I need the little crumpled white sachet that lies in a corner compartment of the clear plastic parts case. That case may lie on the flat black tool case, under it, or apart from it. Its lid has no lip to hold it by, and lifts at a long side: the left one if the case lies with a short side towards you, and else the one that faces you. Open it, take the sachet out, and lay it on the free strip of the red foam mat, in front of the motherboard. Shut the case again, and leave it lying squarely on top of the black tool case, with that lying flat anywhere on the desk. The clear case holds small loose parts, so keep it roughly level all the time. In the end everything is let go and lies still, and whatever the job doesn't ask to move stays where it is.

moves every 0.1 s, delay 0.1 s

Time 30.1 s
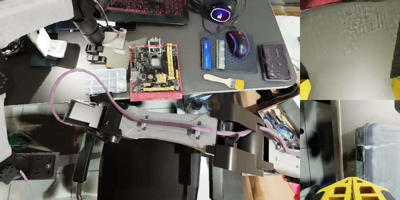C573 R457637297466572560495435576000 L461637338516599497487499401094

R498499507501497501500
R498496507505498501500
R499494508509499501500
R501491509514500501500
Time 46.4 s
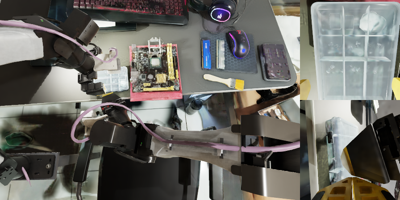C573 R465625294453538580499409542000 L459632312525597503513499401094

L500491496
L501490499
L502490501
L503490502
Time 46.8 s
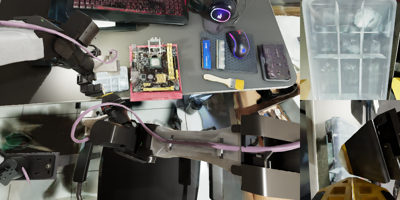C573 R465625294453538580498409542000 L459632310523597501513498401094

L503490502502501498500
L503491503502501498500
L503492503503501498500
L503492504503501498500
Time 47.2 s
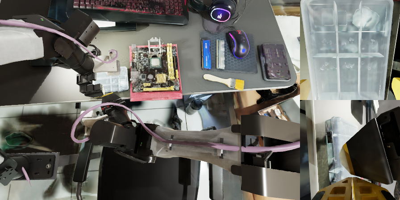C573 R465625294453538580498409542000 L458631310522597500512497401094

L503494503502500498500
L502497503
L501500502
hold
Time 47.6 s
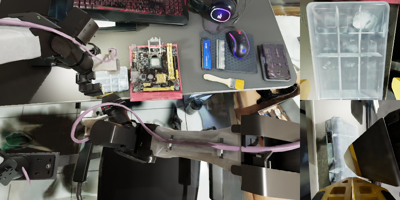C573 R465625294453538580498409542000 L459629310524597501512498401094

hold
L501502501
L500504501
L500505501
L499507499
L499509498
